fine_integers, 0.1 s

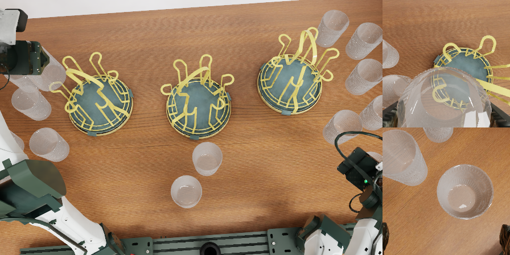R 147 -376 167, 46 -37 -81, -69 -72 -6, 93. L 423 377 287, 48 -14 -87, -14 -99 8, 67. Camera 15 32 903, 34 0 -94, -6 -100 -2
14686,-37560,16725,26204,-10868,8784,9267,42327,37703,28735,29261,-1808,7641,6693

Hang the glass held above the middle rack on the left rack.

13729,-38302,14763,26081,-10906,8011,9340,41327,38131,28939,29613,-1905,7903,2594
